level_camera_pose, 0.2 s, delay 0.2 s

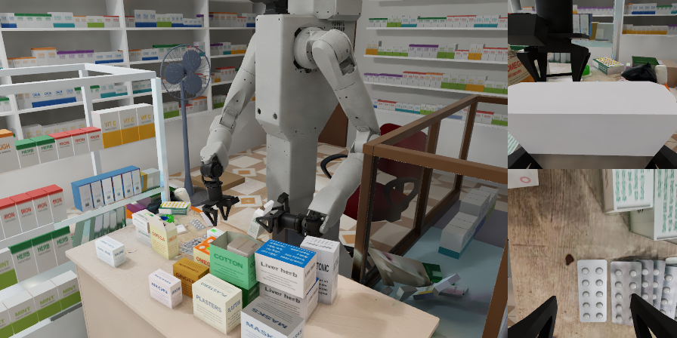R -133 718 1376, 15 98 -11, -62 0 -79, 61. L 36 685 1351, -86 5 51, 51 -1 86, 69. Base. Head 0 66. Camera 813, 0 34 94, 100 0 0
R467680594515598489438500421061 L509671588414505551551499586069 B500500500 E500500

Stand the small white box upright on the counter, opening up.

R466683594514598489438500421062 L509671588414505551551499586066
